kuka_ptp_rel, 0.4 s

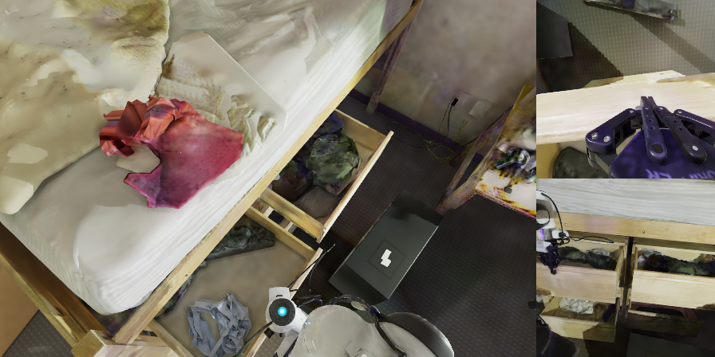R joints 7 35 1 -141 -12 176 8, 431 80 -470, -4 -1 -100, -19 98 0, 0. Camera 392 156 737, 40 -28 -88, -57 -82 0

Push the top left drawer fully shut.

PTP_REL {A1 1.98, A2 5.17, A3 -0.73, A4 9.24, A5 -0.05, A6 3.86, A7 0.49}
GRIP(0.2)
